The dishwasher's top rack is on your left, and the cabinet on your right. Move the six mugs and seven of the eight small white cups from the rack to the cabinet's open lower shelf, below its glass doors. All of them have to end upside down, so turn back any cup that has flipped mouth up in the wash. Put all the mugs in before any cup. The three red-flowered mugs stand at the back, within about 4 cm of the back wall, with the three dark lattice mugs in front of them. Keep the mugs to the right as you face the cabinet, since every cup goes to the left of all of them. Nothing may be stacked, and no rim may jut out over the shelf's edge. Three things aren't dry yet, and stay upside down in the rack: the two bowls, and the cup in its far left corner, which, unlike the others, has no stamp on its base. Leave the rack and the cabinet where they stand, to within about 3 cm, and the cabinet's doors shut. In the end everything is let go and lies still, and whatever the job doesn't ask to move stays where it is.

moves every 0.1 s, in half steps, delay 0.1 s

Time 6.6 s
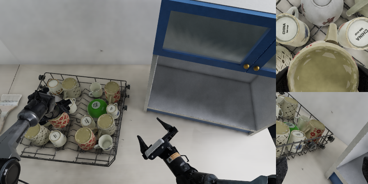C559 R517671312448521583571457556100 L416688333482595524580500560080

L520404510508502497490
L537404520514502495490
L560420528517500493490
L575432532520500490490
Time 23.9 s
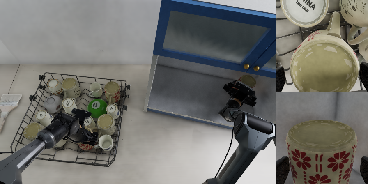C559 R645688373565515575576498435094 L449698308502600508597500477099

R428490461498488504500 L504504509
R422484480498482501506 L503502508
R417482494497474500506 L503500508
R411482503497470500500 L503500508
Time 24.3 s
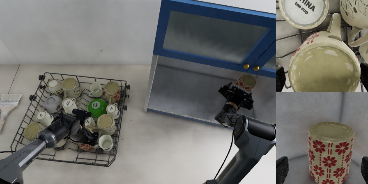C559 R634682370558513581582498442099 L449699308502600509597500477099

R410482505497468500500 L503500508
R409484504497468500500 L502502506502500499465
R408486502494466499500 L502502503502500499465
R408490499494466499500 L501500502499500498478
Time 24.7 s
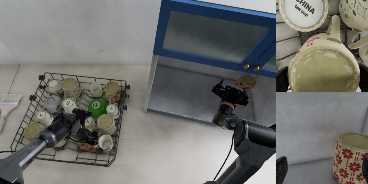C559 R622676371545510589589496455099 L450699309503599510597500478080

R407492498494466499500 L501500502500502500485
R407498493492466499500 L502480503502502499485
R406500489492468499500 L502462506503500498485
R407504483489468498500 L503436508
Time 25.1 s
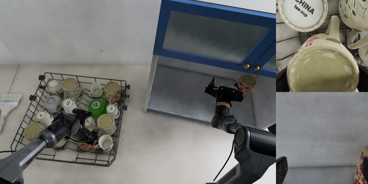C559 R608670371529507595596493471099 L450699308503600509597499477080

R407506481489468498500 L505414514508500497490
R408508478489466498500 L504402512508500497490
R409510477488466497500 L500402507508500497490
R409512472488468497500 L503406508508498497490
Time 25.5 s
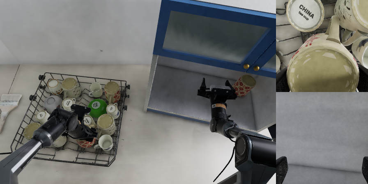C559 R594665368512506599599489488099 L450688309504599510597499477080

R409514469488468497500 L504408509508494497490
R410516464486468495500 L518414522511486495490
R413518461486468495500 L531420532516478491490
R415520458487468492500 L544432540519470489490
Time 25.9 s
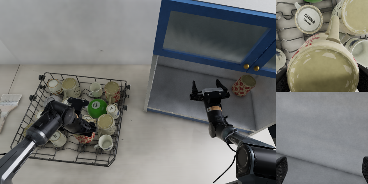C559 R580662363495506600599485506099 L452677312505599514598498482080

R416522455487468492500 L553440543518466487490
R418524451487470492500 L558450542516464484490
R421526448487470492500 L558454542516464484490
R424528446486470491500 L562454542514464482490
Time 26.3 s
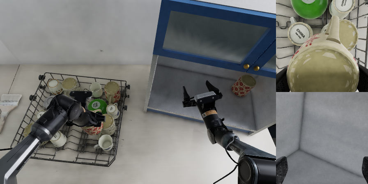C559 R567661356478507597595479523099 L461671318509597520600491500080

R426530442486470491500 L566454544516462481490
R427532439485470489500 L569454541516462478490
R430534437485470489500 L571454540518462477490
R433538435486472488500 L573454536515462477490
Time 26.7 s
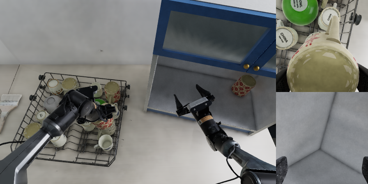C559 R555660347462510592588474539099 L472668323512596526597482519080

R437540432486472488500 L575456532514462475490
R440542430485472486500 L576460527513462473490
R443542430487472485500 L576462524511462475490
R446546428486472483500 L577470518509462474490
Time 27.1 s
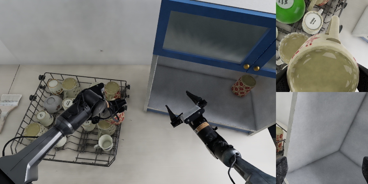C559 R544662337448514584578468554099 L484667325516594531588472538080

R449548426486472483500 L575476515504462475490
R452550423486474483500 L576482509502464476490
R455550424487474482500 L573484506502464476490
R471544447488482487500 L553478509506476481490
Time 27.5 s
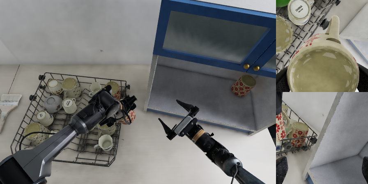C559 R535665325436520574565463566099 L495669325519593531576466556080

R477544455488484487500 L547476508506478484490
R480542458489486488500 L545474507507480485490
R478542456489486488500 L542476507507480485490
R484540464487490489500 L533474505506484488490
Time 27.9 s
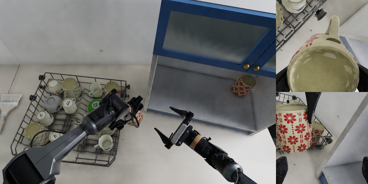C559 R531667318430523567556459572099 L501671324519593531567464565080

R487536475489494491500 L532474507506486488490
R487534485488496494500 L529472506508488487490
R489532491489496495500 L526472506508488487490
R491532494491498494500 L525472507507490490490
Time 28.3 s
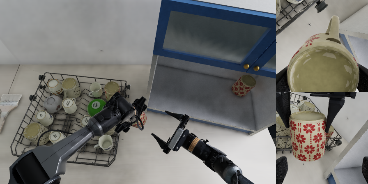C559 R527669315426525563550459576099 L505673323520593531560464571080

R492532496491498494500 L525472507507490490490
R490530497491498494500 L525472507507490490490
R492530499489498495500 L525470507507490490490
R494526499489500495500 L520468510509494491490
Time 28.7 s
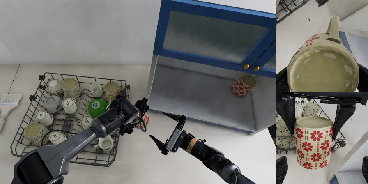C559 R525670314425526560548458577099 L508675322520593530556464574080

R500524503490502497500 L515466511510496493490
R504522505492504496500 L508464511510498493490
R506522505492504496500 L508464511510498493490
R505520504492504496500 L505462511510500493490
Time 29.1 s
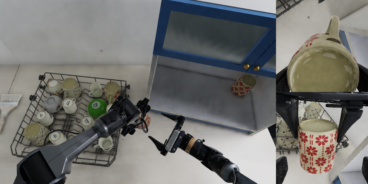C559 R525670314424526560547459578099 L509675322520593530555464575080

R505522504492504496500 L507462510510500493490
R505518504492502496500 L506468508510500493490
R504514502 L505474506508500494490
R501508502 L504482505505500496490
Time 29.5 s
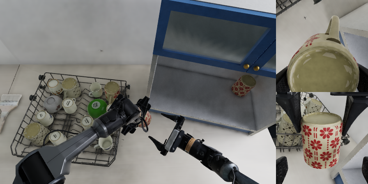C559 R525673314425530560547460579099 L509671324522591534554459574080

L501492502
hold
hold
hold
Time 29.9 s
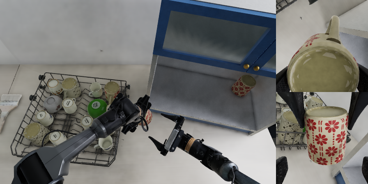C559 R525673314426530560547461579099 L510670324523591535554459573080

hold
hold
R483500514503500500500
R467502529504498502500
R456508542508498501500
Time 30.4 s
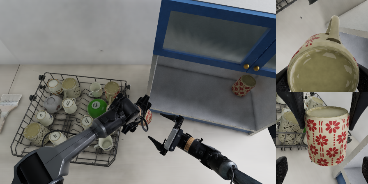C559 R523674316425531559546461580099 L510670324523591535554459573080

R452512547508500501500
R448510545508500501500
R447508543508502501500
R452504539507502503500
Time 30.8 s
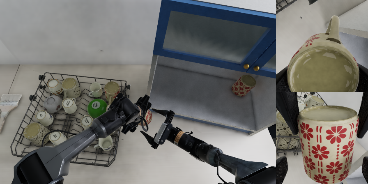C559 R515678323425531559546460579099 L510670324523591535554459573080

R457504536505502504500
R470498527
R478496518
R489492508
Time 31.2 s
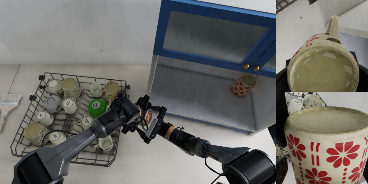C559 R509680328426530560547459579099 L510670324523591535554459573080

R492492503
R496490501
R496490501
R496490501
